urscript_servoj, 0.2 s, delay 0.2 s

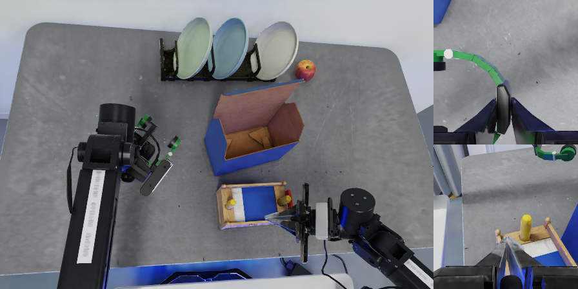R joints 29 66 43 -13 -43 -23, 220 -39 192, 17 89 -43, 98 -21 -6, 0. L joints -2 96 91 -68 9 124, 367 259 175, 26 -18 -95, -75 58 -31, 14. Camera 145 206 860, 35 -18 -92, -5 -98 17
servoj([0.5139, 1.1443, 0.7433, -0.2190, -0.7558, -0.4061]) # right
rq_move(255) # right
servoj([-0.0340, 1.6754, 1.5872, -1.1939, 0.1592, 2.1688]) # left
rq_move(215) # left

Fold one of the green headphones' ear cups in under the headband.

servoj([-0.4352, 1.5634, 1.6310, -1.3097, 0.0250, 2.3004]) # left
rq_move(253) # left
